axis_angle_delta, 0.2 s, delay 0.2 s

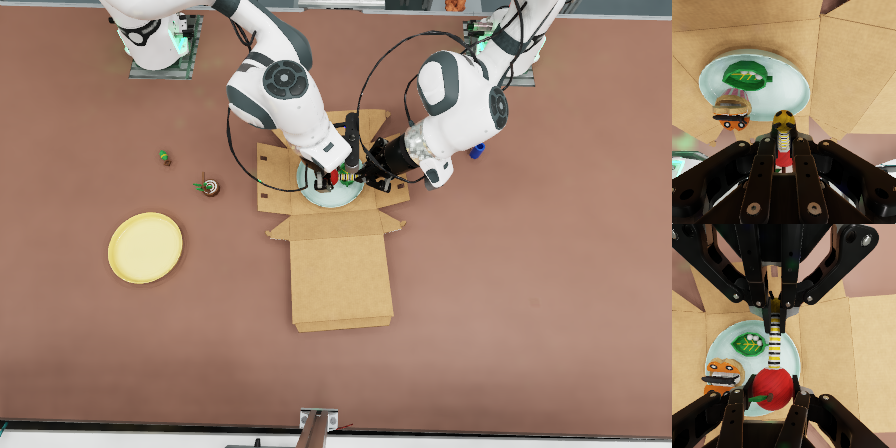R 448 3 109, 0 18 -98, 100 1 0, 48. L 448 81 120, 0 -60 -80, 100 0 -1, 13. Camera 838 29 927, -32 -1 -95, -2 100 0

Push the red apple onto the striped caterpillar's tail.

right position: -0.1 0.1 0.0; gripper: 3.3
left position: -0.1 -1.6 0.0; rotation: 0.36 -0.20 -0.91 0.6; gripper: 0.0
